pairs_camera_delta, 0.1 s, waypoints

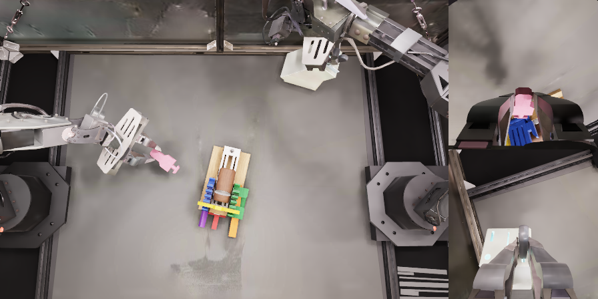R 253 -205 667, 46 29 84, -31 94 -15, 10. L -172 9 705, 48 21 86, 55 -83 -11, 20. Camera 769, 2 -18 -98

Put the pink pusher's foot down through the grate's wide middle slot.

R: position x=+0 y=-1 z=+0 rotation rx=-0.5 ry=+0.4 rz=+0.2 grip=-10 | L: position x=+39 y=-12 z=-35 rotation rx=+24.3 ry=+9.8 rz=+19.6 grip=-20
